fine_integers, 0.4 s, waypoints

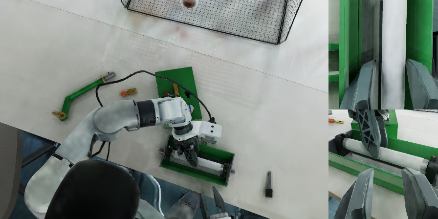R 134 -178 69, 86 50 -15, 50 -86 0, 27. L 207 -122 37, -48 -51 -71, -81 -5 58, 26. Camera 83 -81 889, 26 10 -96, 33 -95 -1
13410,-17752,6915,-20840,-5633,-17886,2725,20660,-12159,3664,18500,-14720,-761,2641

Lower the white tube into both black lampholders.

13382,-17744,6909,-20840,-5711,-17929,2658,20697,-12521,3923,19148,-16623,1879,2658
